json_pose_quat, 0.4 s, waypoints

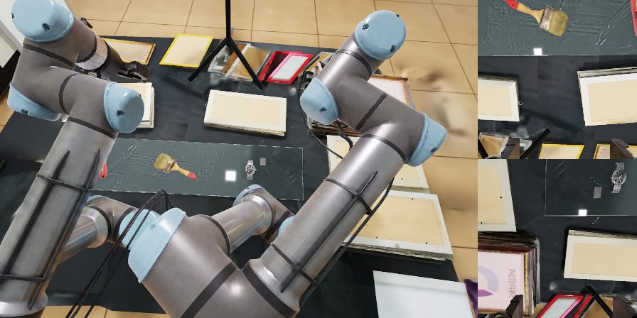R 374 -260 400, 45 0 -89, 1 100 1, 88. L 373 280 410, 47 -2 -88, 3 100 -1, 88. Camera -142 -40 940, 46 0 -89, 4 -100 2
{"right": {"position": [0.374, -0.260, 0.400], "rotation": [0.230, 0.004, 0.973, 0.003], "gripper": 0.088}, "left": {"position": [0.373, 0.280, 0.410], "rotation": [0.241, 0.012, 0.971, -0.007], "gripper": 0.088}}

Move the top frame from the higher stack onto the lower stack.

{"right": {"position": [0.423, -0.123, 0.364], "rotation": [0.195, -0.018, 0.980, 0.028]}, "left": {"position": [0.416, 0.357, 0.374], "rotation": [0.206, -0.003, 0.978, -0.021]}}
